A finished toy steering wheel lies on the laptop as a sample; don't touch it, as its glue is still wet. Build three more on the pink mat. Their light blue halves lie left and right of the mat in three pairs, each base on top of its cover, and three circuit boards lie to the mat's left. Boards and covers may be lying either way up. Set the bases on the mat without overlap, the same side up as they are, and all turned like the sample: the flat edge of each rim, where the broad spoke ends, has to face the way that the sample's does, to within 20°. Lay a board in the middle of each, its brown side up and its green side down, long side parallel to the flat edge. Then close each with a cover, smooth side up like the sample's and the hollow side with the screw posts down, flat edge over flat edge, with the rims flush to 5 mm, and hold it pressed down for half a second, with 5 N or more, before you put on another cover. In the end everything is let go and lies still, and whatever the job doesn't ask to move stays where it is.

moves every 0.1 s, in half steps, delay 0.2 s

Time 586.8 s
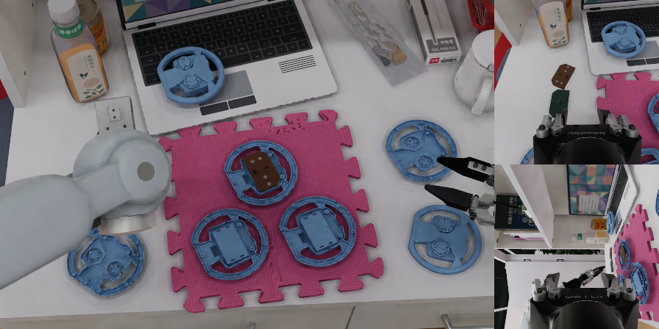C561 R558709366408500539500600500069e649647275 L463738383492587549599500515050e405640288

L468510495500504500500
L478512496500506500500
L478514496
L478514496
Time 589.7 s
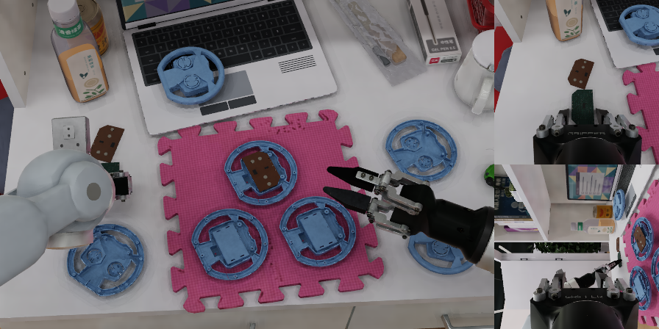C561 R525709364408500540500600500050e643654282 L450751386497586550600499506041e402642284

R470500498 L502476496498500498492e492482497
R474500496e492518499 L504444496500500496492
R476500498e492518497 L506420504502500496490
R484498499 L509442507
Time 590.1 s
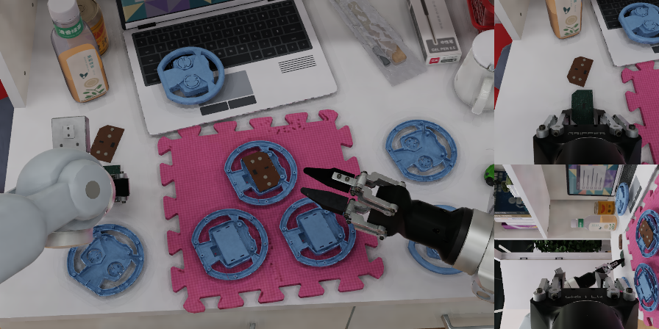C561 R519708364408500540500600500050e641656284 L450749384498587549600499507037e401641284

R478498498 L530456500505500482490
R472502498 L543462487505500466490
R476498496 L549458486505500462490
R492498497 L549464484505498462490
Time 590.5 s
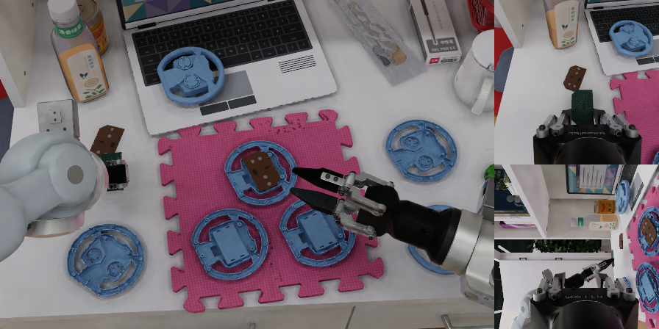C561 R514708363408500540500600500050e640658284 L455739383509586550599485507036e396637279

L556466482505498462490
L549468484505498462490
L551464486505500462490
L547466484505500462490
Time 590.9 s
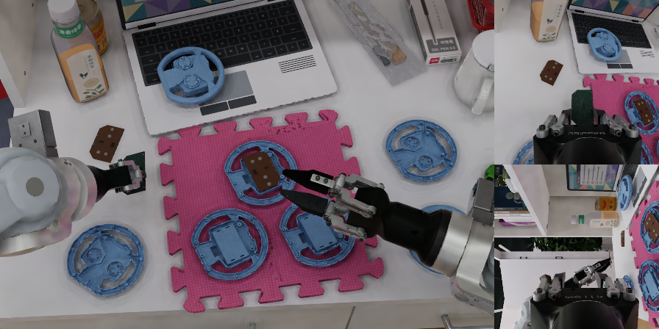C561 R513708363408500540500600500050e639659285 L464734379529580552592462507036e391638272

L549466484507498462490
L547468484505498462490
L550466482505498462490
L545464486505498462490e494528471
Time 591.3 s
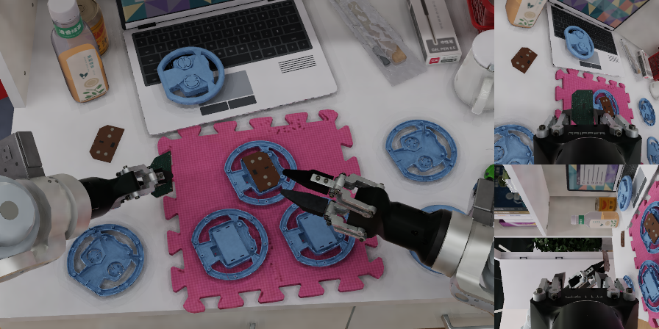C561 R513708363408500540500600500050e639659285 L475728375550568554578438506036e388640266

L547468484505500462490e498532474
L545468486505498462490
L541468487505496464490
L543468485505498464490
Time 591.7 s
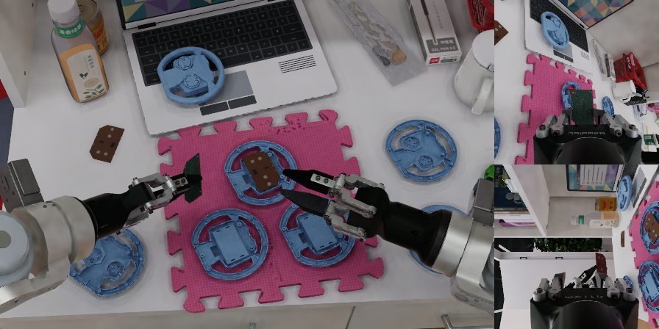C561 R513708363408500540500600500050e639659285 L486722371566549556557418505036e387645261

L545466486505498464490
L545468486503498464490
L541470487503498466490
L535476491504498472490e515540493
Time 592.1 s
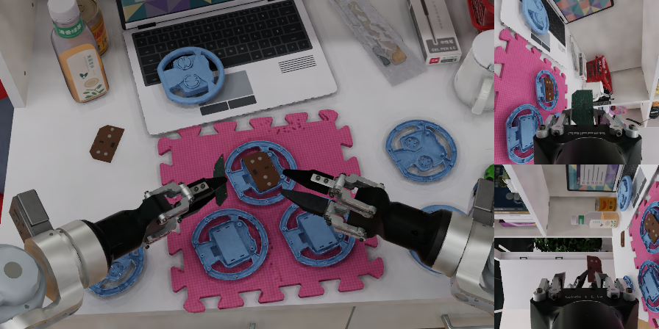C561 R513708363408500540500600500050e639659285 L496715366577526558530405503036e389652259

L527478494504498476490e515536493
L514484499503500486490
L510486501503500490490
L512482501503498488490
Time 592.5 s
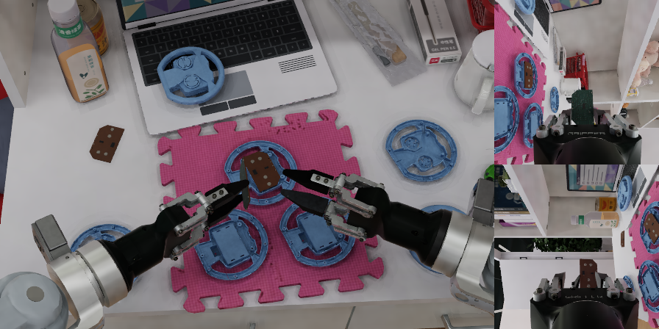C561 R513708363408500540500600500050e639659285 L502713363580513559515401502036e391657258

L516486497503498488490
L512486501503500490490
L510486503503500490490
L510484503503498490490
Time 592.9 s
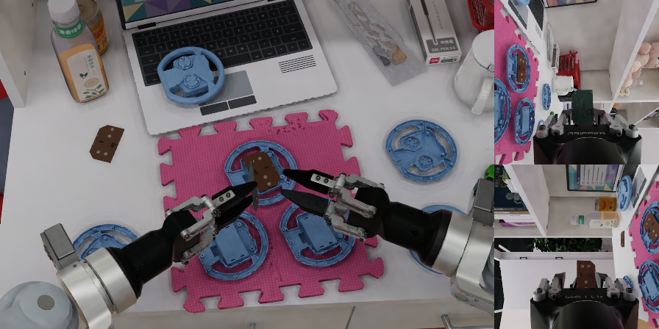C561 R513708363408500540500600500050e639659285 L505711362580507559507400501036e392660258

L512486499503498490490
L506488502502500494490
L502492504
L497492508
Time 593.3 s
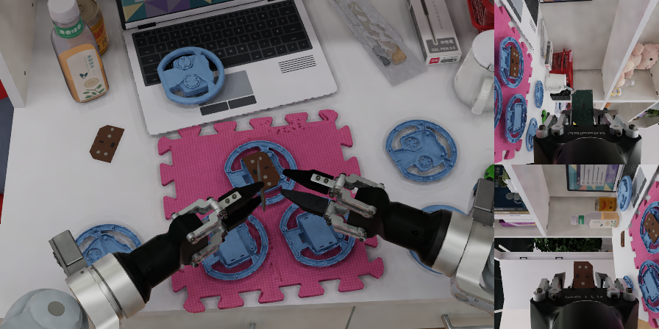C561 R513708363408500540500600500050e639659285 L507710361580501559501400501036e394662259

L500490506
L500490506
L500488506
L500490504
L500494502
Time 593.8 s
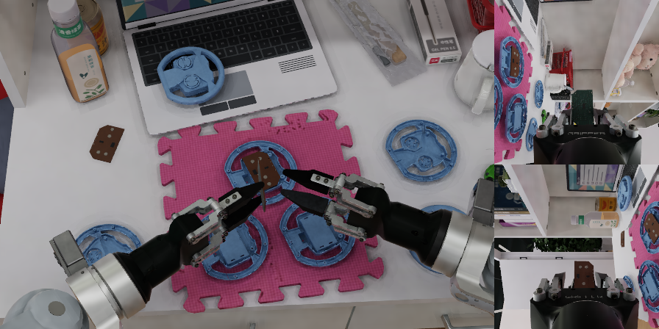C561 R513708363408500540500600500050e639659285 L507710362580501559501400501036e394662259

hold
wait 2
R486506503
R475508506
R476508504498500500500
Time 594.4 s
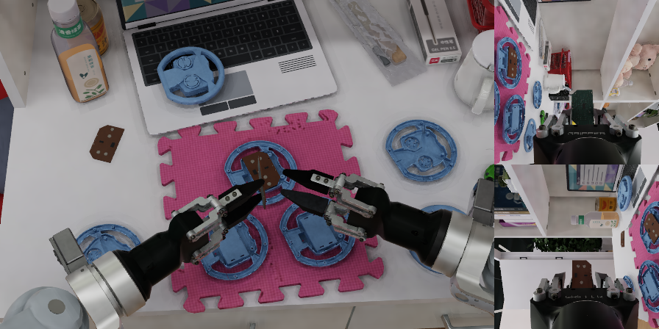C561 R513708363408500540500600500050e639659285 L507709362580500559500400500036e394662259

R483506507
R485502507
R483500507
R487500507
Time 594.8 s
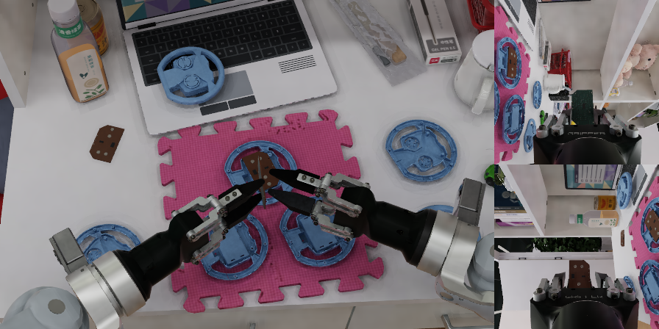C561 R509710364408500540500600499050e636661286 L507709362580500559500400500036e394662259

R489500509
R489500509
R489498507
R494498506
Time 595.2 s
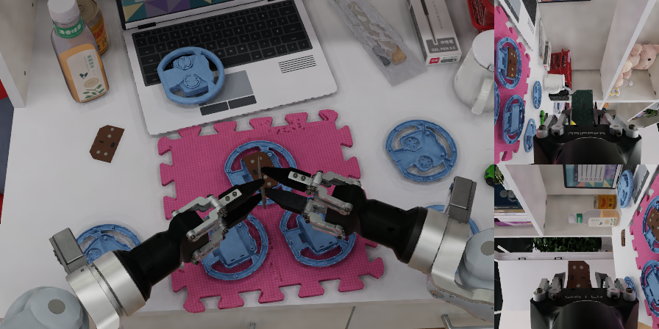C561 R506710365408500540500600499050e635662288 L507709362580500559500400500036e394662259

R496500504
R498500504500500500478
R498500504500500500478
R500500502500500500485
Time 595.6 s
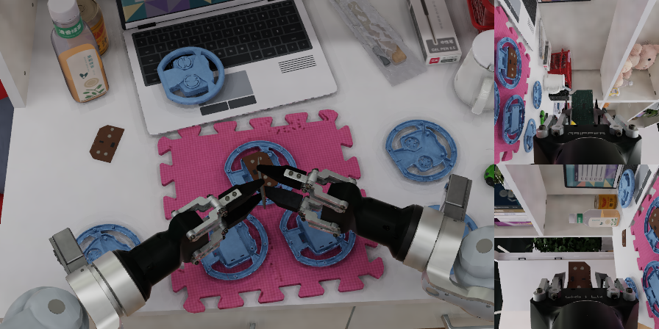C561 R505710365408500540500600499047e634662288 L507709362580500559500400500036e394662259

R500502502500500500492
R500502502500500500492
R500500502500500500492
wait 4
L502498500500500500514
L502498500500500500510
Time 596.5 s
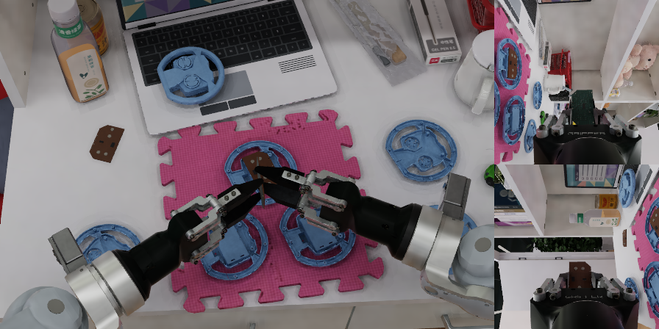C561 R505709366408500540499600499037e634663288 L507709362580500560500400500036e394662259

L502500500500500500507
hold
hold
hold
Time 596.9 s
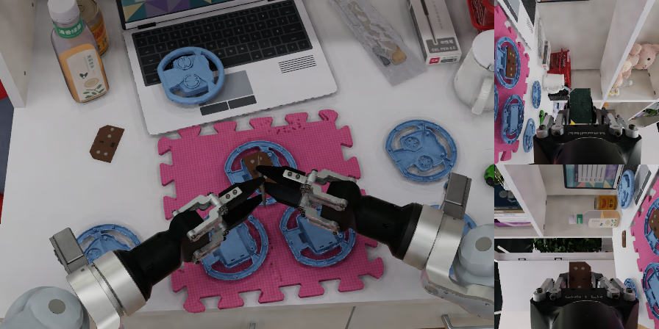C561 R505710366408500540500600499037e634663288 L507708362580500559500400500045e393662258

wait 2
L473504486500500502500
L446506472500502506500
L436510467497502508500
R508510499503496484490 L452516494498506520505
R514518497509494467490 L462522521499510532505
R522512500511494463490 L457518541501510536500
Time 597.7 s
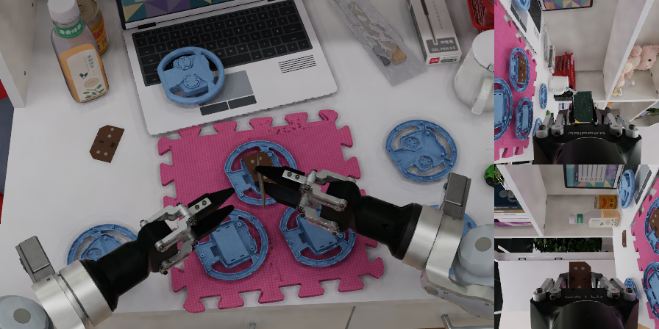C561 R505710366408502539502600499037e634662288 L497710358581505558506400500046e389657254

R518510497511494465490 L453524540501510538500e495480512
R518514497511494463490 L453528538499510538500e499482514
R518514495511492463490 L450522544501508536500
R518514497513492465490e512480495 L454520545501510538500
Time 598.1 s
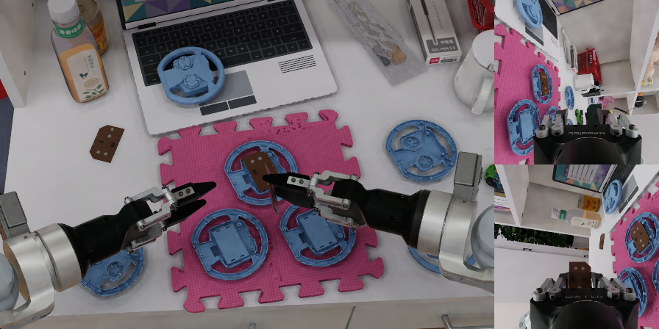C561 R509715365410524537529596507037e639654289 L489716365581527551532405499050e388651257

R518514495511492465490e510484497 L457524539499510538500
R516514495511494465490 L455524541501510538500
R516510497513494465490 L453528538499510538500
R516514495511492465490 L455526541499510536500
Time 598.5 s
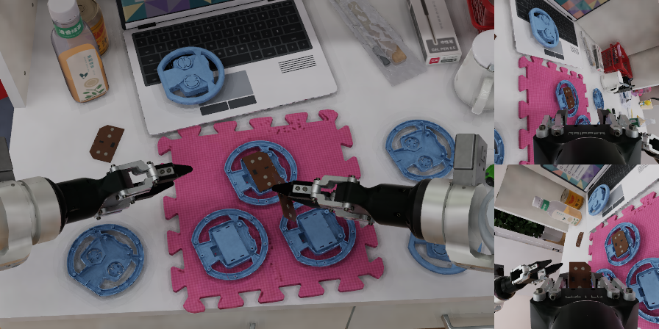C561 R513719365418545535553583516037e641649289 L480721373574549546557418495050e389647263

R516518495509492463490 L455524541501510538500
R516520497511494465490 L453526540499508538500e520458552
R513520493511492465490 L453524538499510538500e524452556
R515528491509492465490 L449528538499510538500
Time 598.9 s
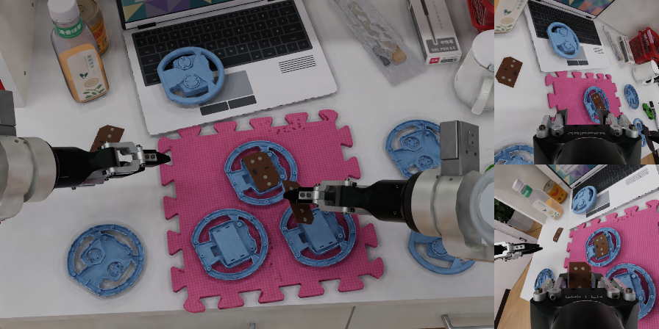C561 R518723365432563536573564525037e641645291 L471726381561568540577437490050e393643272

R512526495511492465490e480508520 L449528538499510538500
R514532495511492463490e476512522 L449528538499510540500
R511532493509492465490 L449526540501510540500
R511532493509492467490 L449534536499508536500
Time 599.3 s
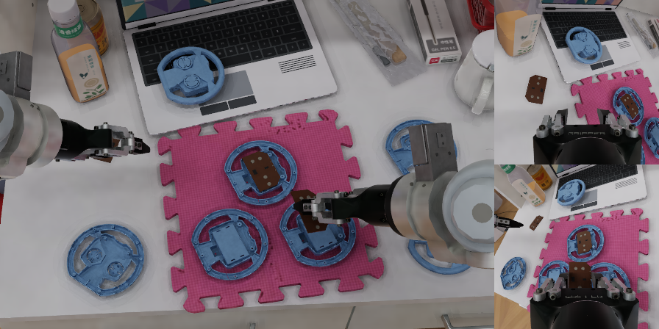C561 R522729365449577539586540533037e637645295 L462731389543583536590460484050e399634284

R510528497508494473490 L456534529499508532500e552468548
R508524495506494478490 L462526525500506526500
R506518496505496482490 L468520520500504520500
R506514498505498484490 L473520514499502516500
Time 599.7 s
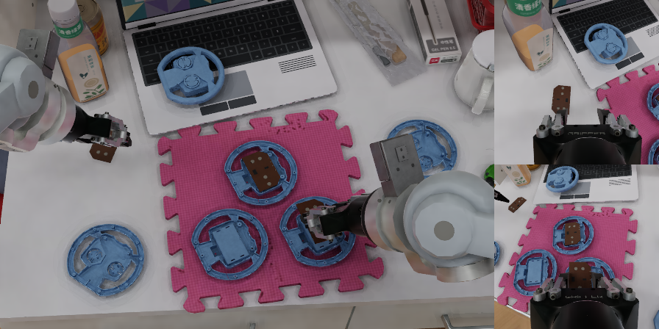C561 R525735364465584542591518538037e632646300 L454737396525591534596482477050e409626295

R504512496503496488490 L479520510499502512500e534480525
R502510498501496490490 L483514509499502510500e534474525
R506508500503498490490 L481508509499502510500
R504508500503500492490 L485510507499502508500
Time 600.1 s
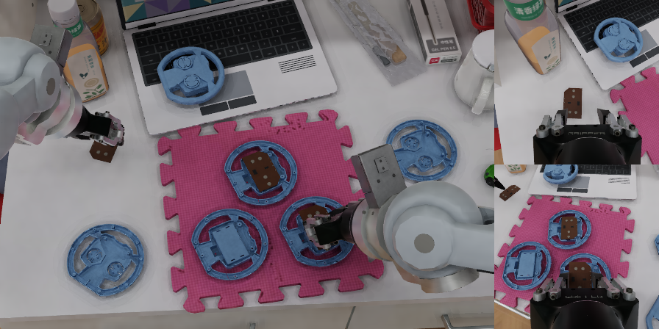C561 R526738363473586544591508541037e629646303 L451741399516593533597492475050e416624299

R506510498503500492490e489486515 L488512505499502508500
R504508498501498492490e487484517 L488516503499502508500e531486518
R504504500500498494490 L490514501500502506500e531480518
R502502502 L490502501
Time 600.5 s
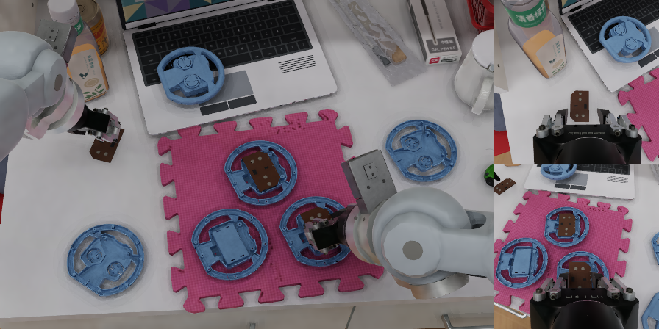C561 R527739363477586545591502541037e627646305 L449743401512594533597497474050e420622302

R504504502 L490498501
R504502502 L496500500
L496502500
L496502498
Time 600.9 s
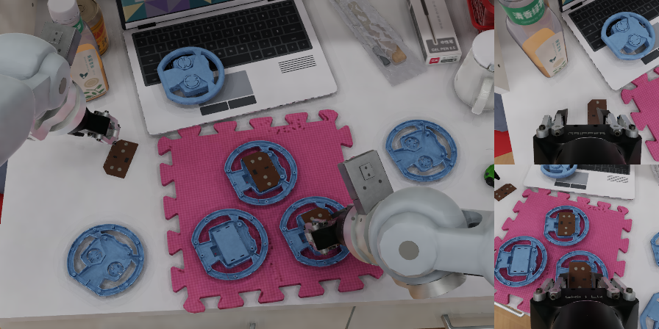C561 R527740363479587545591501542037e626645306 L448743401510594533596499473050e423620304

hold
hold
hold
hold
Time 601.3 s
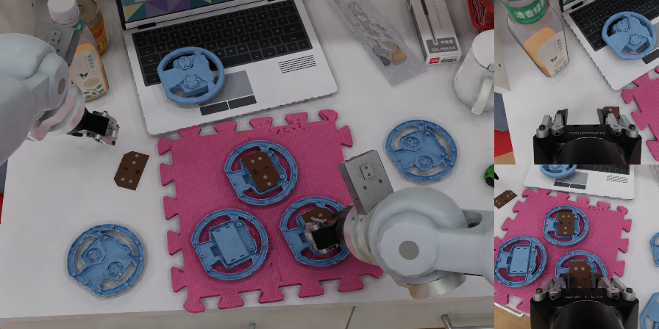C561 R527740363479587545591500542037e626645306 L447744401510594533596499473050e423620304

R497516510 L504500496498484500525
R496532522 L510500495498468500525
R497534514 L521500490496464498518
R502524504 L521504486496464498505e511496507
R498514498 L517502489498464500500e513496507
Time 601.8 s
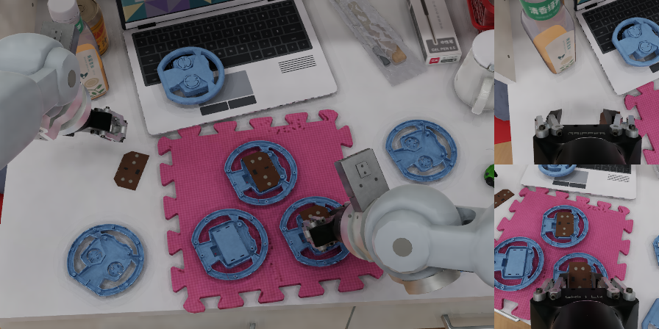C561 R527743366479587545591500542037e624646307 L448743401504594533599499489072e423620304

R498508498 L517500491498466500500
R496502500500502500514 L521500492498466498500
R496500500500502500506 L519504489496464500500
R496500498 L523504490496464498500
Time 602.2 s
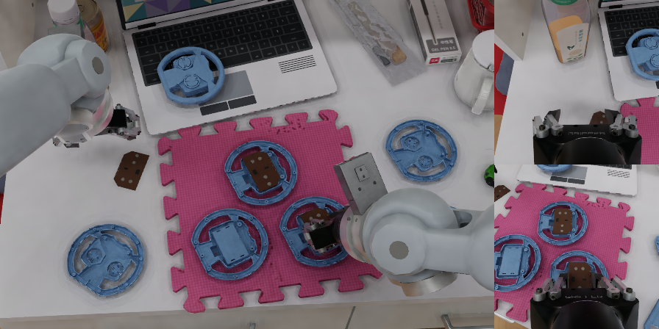C561 R527746366479587546591500542038e623647307 L450743399496595532598498517074e424621305

Re500488506 L521500494498464498500e494548496
R498490498e502484504 L513500493498464500500e491558491
R498480500 L521504492498462496500
R500464500500500504500 L519500493498462498500
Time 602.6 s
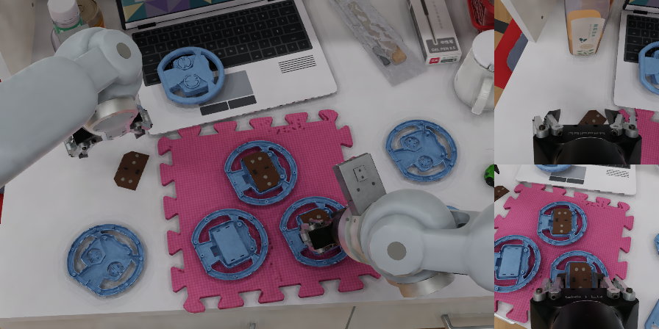C561 R527746366480587546591500541043e623646308 L453743397488595527590499543074e426626305

R504450502 L519500493498464498500e514544501
R508458501497502512500 L515502493498464498500e512554497
R510470501494502520500 L517504489498462496500
R526478500492506527500 L517500493498462498500
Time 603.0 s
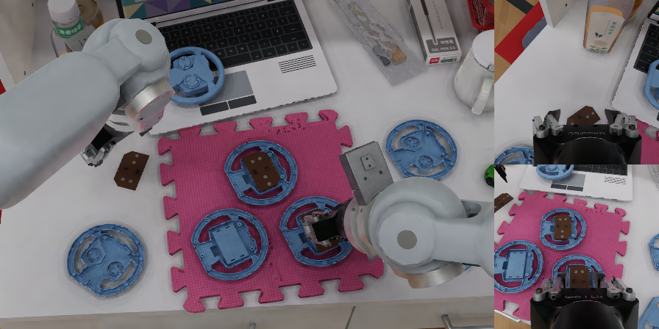C561 R527739366477586545591503541043e626643306 L456743395482596522575499567074e428633306

R528476500491506533500 L519500493498462498500e530542502
R534478501491508533500 L515502493498462498500e530550500
R534478503491508533500 L517506487496462496500
R532478503489508535500 L517502491496462498500
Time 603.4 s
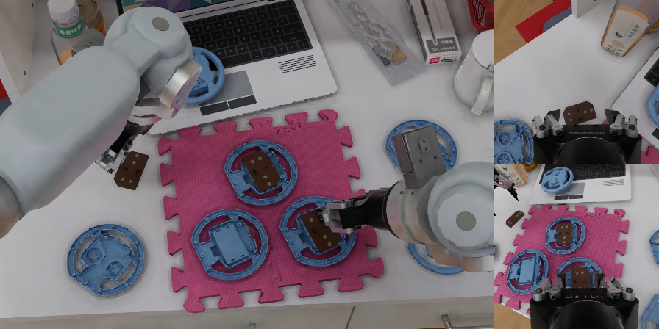C561 R530734366460582541589524538043e637640298 L458743393477596515553499585074e433641306

R534478505489508533500 L515502493496462498500e540532503
R536478505491508533500 L506504496498478500500e524536496
R534478505491508533500 L504506494498492498500
R536482505489510533500 L500504496
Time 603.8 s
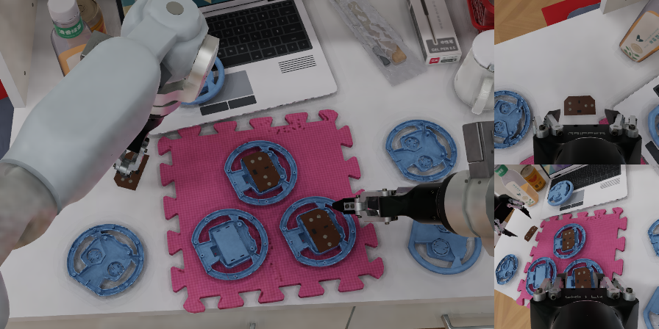C561 R535728365441572537581549532043e645639287 L461743392475597508530500595074e440646307

R536480507489508533500
R536480505489508533500
R536480505489508533500 Le500518494
R536482505491508533528 Le500520494
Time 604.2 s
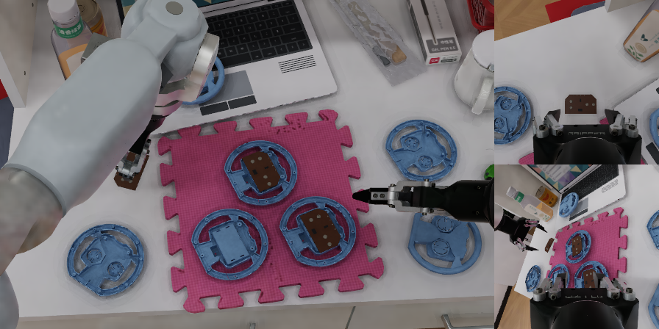C561 R541723365426558535566571524043e650638280 L461743391475597507528500596074e441648307

R536484505491508533528 L508504497
R536484503489508533519
R536482505489508531505 L498498502
R536482505489508531500 L498498504
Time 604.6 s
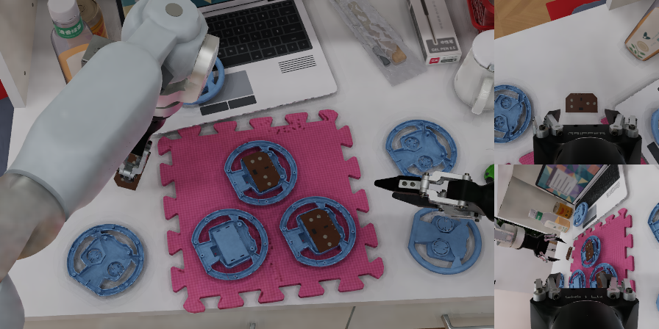C561 R546718365415539534546587516067e651639276 L461744391476597506528501596074e441650306

R534482505489508533500 L500498502
R530486504490506529500
R524490502492504525500
R520490504494504522500
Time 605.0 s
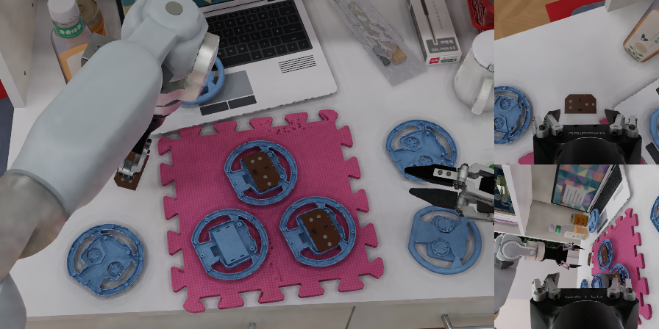C561 R552713366409520536524597508069e651641275 L461743392475597507528500596074e441650306

R512500501495504510500
R508498501497504508500
R510492501497502512500
R512492501495502514500
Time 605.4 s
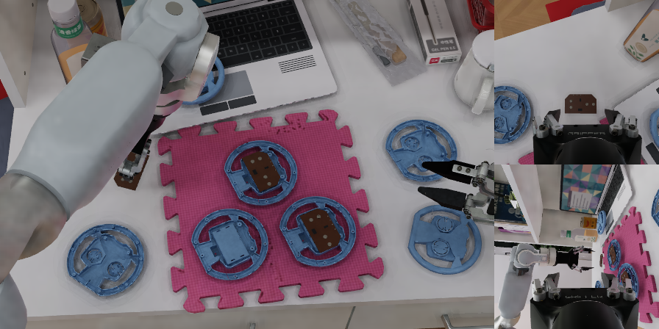C561 R556711366408510538512599504069e650644276 L461743391476597507528501596074e441650306

R512492503495504514500
R512494501497504514500
R506498500497502508500
hold
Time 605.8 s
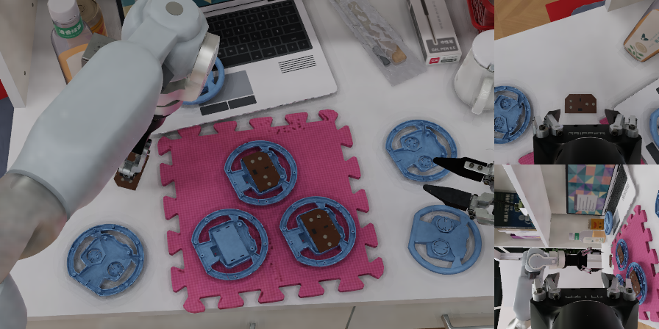C561 R558708366408502539502600501069e650645276 L461743391476597507528501596074e441650306

hold
hold
R501508512495508488505 L494520498
R500518522488516475505 L490538497500502500500
R500510520486518473500 L488538497
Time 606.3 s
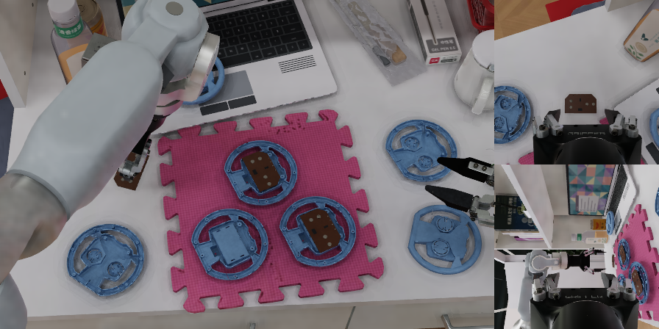C561 R559710366409503541503600498070e650645275 L461744391476597507528500596074e441651306

R495508518486518473500 L490526501
R494508520486518473500 L492518503
R492508519486518473500 L492516501
R494508520486518471500 L492514501
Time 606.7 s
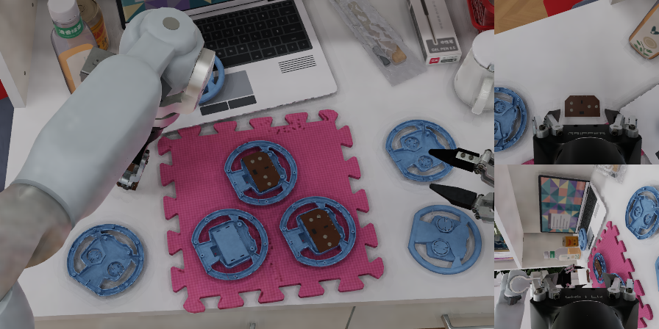C561 R560715372419527551523596485074e653639271 L460750391476597507529501596074e442653305

R494508520484518473500 L496510502e504514496
R494506522486518473500 L496506502e502512496
R492508521486518473500 L500504498
R487500511493508485500 L500504498
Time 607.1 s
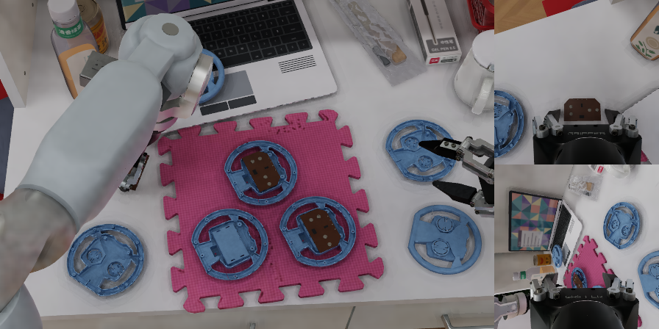C561 R561720376436551557540586469074e654635270 L459752392475597507529500596074e444655305

R487498509495506488500e493516509 L500504498500500500478
R503512514489512481500e491520513 L500504498500500500478
R489504513491512485500 L498506496500500500483
R491500507497506492500 L496508494498500500492
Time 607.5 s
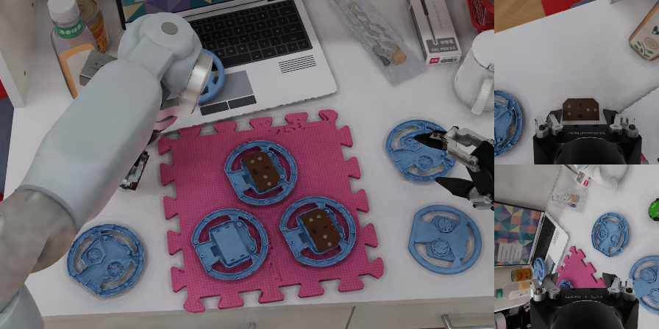C561 R561722379450564558549576459074e653636273 L459752392476597508529500596065e444655305

R494500506497504492500 L498506494498500500492
R501506510495508488500 L496506494498498500492
R493504511493508487500e484524523 L496506494
R493504511493508485500e482528523 L496506494
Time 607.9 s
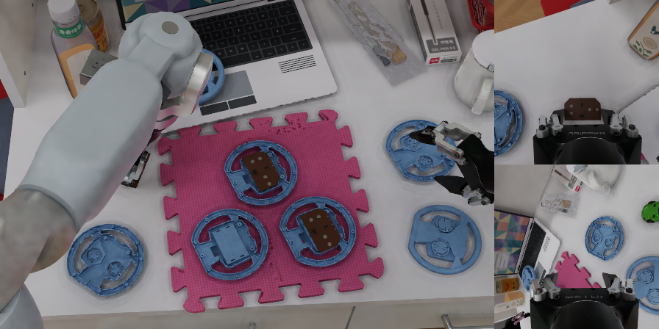C561 R561724381459571558553570452074e651639277 L459752392476597508529500596061e444655305

R495502510497506492500 L496506494
R496500504 L496506494
L496506494
L496506494
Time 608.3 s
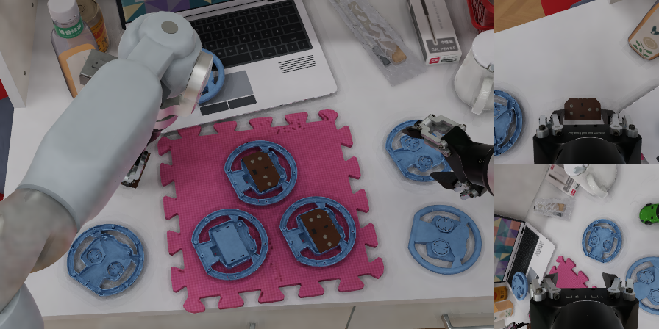C561 R560725383467576557556564447074e648642281 L459752392476597508529500596061e443655305

L496506494
L496506494
L496506494
L496506494
L496506494
L496506494
L496506494
L496506494
L496506494
L496506494
R500506506497506492500 L496476494
R501512512491510483500 L496446494500500500490
R491508515489510483500 L500422506
R495502514495508490500e478524524 L507442511
R495506516493510483500e465530533 L516468501502520500490
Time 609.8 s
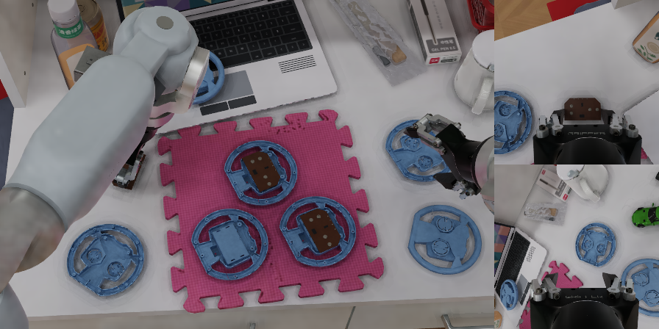C561 R561727384477581555558556441074e645644285 L458746390475597506528501596061e440653304

R501518516486516475500 L517480489500534500490
R486514523486516475500 L519484485502538500490
R494514528486518473500 L521490486502540500490
R496518528484520471500 L523496484502540500490
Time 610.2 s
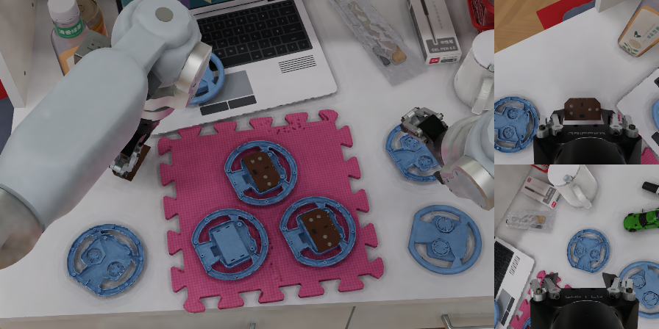C561 R561730386495587549559542431074e636648295 L461740389477597510543501590061e434651303

R496520528484520469500 L523496484502540500490
R498522526486516473500 L523498484502540500490
R500526524488514477500 L523498484502538500490
R504526520490514477500 L522496482500538500490
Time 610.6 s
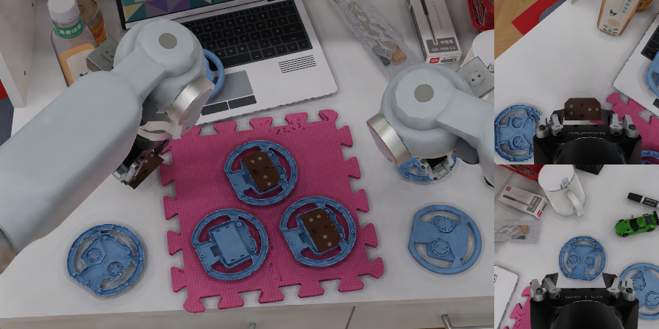C561 R561734391521590537555521419074e618649310 L465740385481597517567500574061e427651300

R503526518492514479500 L522496482500540500490
R501524518491514481500e417488535 L519496485502540500490e473478492
R505524518491512481500e415486531 L521494486502538500490e473476492
R505508516495506488500 L519490485502538500490
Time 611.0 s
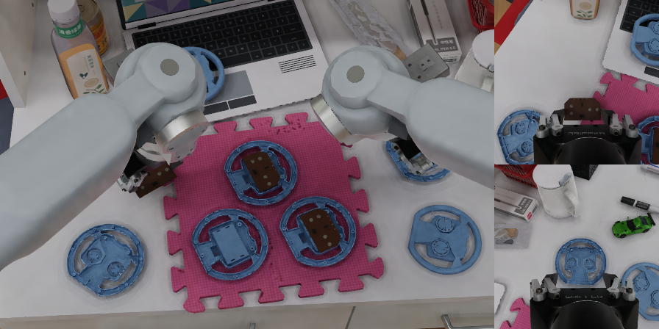C561 R561740394538589527549506413074e602650318 L469740381487597521585501552061e422650297

R504502506 L521492484502540500490
R504498502 L519494483502538500490
L521494484502538498490
Re500486504 L519494485502538500490e482468499
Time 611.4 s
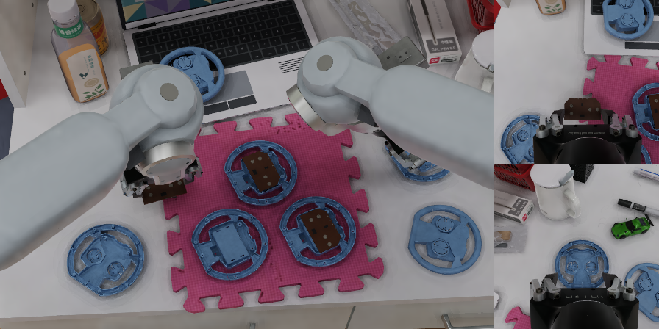C561 R562742396545587522545500411074e593648322 L473740377493597524596501526061e417647296

Re500484506 L519494485502538500490e486460503
R500496504 L519492485502540500490
L515494483500538500490
L518494481500536500490
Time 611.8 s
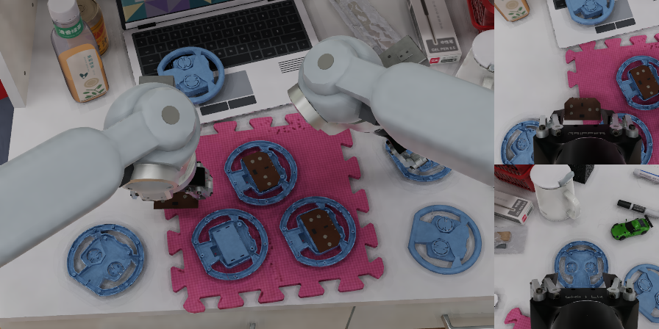C561 R562742396545587522545499411074e593646322 L478740374501597525600500498061e414641295

L519492483502538500490
L513494485502540502490e518396526
L516496481500540502490e524408524
L513494485502538502490
